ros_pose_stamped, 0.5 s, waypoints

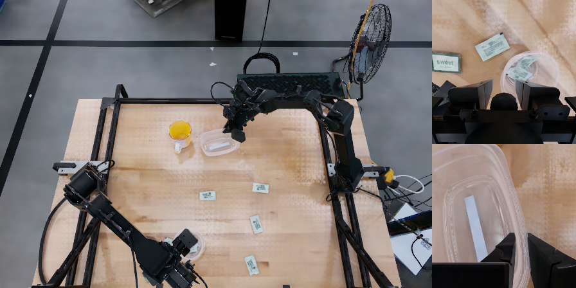R 216 -29 40, -14 61 -78, 99 2 -16, 8. L -250 133 63, 12 -12 -99, 69 -70 17, 34. Camera -307 6 1039, 42 0 -91, 1 -100 0
right_pose: {position: {x: 0.2164, y: -0.0291, z: 0.0401}, orientation: {x: -0.678, y: -0.656, z: -0.171, w: 0.286}}
right_gripper: {position: 0.0077}
left_pose: {position: {x: -0.2502, y: 0.1329, z: 0.0635}, orientation: {x: 0.922, y: 0.378, z: 0.033, w: 0.076}}
left_gripper: {position: 0.0344}

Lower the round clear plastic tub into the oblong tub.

right_pose: {position: {x: 0.2164, y: -0.0292, z: 0.0402}, orientation: {x: -0.678, y: -0.656, z: -0.171, w: 0.286}}
right_gripper: {position: 0.0000}
left_pose: {position: {x: -0.2504, y: 0.1329, z: 0.0470}, orientation: {x: 0.922, y: 0.378, z: 0.034, w: 0.076}}
left_gripper: {position: 0.0000}
